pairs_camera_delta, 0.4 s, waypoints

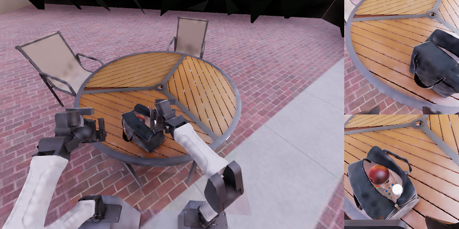R -62 59 746, -28 -11 95, 96 -3 28, 74. L -353 98 656, -6 -16 99, 100 -2 6, 74. Camera 883, 3 -64 -76

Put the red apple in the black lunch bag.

R: position x=+39 y=+30 z=-22 rotation rx=+3.8 ry=-2.3 rz=-11.2 grip=+1 | L: position x=+0 y=+0 z=+0 rotation rx=+0.1 ry=+0.0 rz=+0.0
